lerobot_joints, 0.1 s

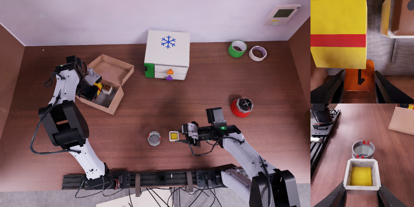R joints 9 71 27 -27 -61 -70, 175 -69 109, 1 89 -46, 100 0 1, 40. L joints 13 120 96 -65 1 38, 393 346 71, 2 -2 -100, -41 -91 1, 39. Camera 29 34 894, 36 -1 -93, -2 -100 0
{"right_j1.pos": 8.6, "right_j2.pos": 71.2, "right_j3.pos": 26.9, "right_j4.pos": -27.3, "right_j5.pos": -61.2, "right_j6.pos": -69.6, "right_grip.pos": 42, "left_j1.pos": 13.3, "left_j2.pos": 120.3, "left_j3.pos": 95.8, "left_j4.pos": -64.7, "left_j5.pos": 1.2, "left_j6.pos": 38.0, "left_grip.pos": 42}

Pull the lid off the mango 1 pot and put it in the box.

{"right_j1.pos": 8.6, "right_j2.pos": 71.2, "right_j3.pos": 26.9, "right_j4.pos": -27.3, "right_j5.pos": -61.2, "right_j6.pos": -69.6, "right_grip.pos": 21, "left_j1.pos": 13.3, "left_j2.pos": 120.3, "left_j3.pos": 95.8, "left_j4.pos": -64.7, "left_j5.pos": 1.1, "left_j6.pos": 38.0, "left_grip.pos": 30}
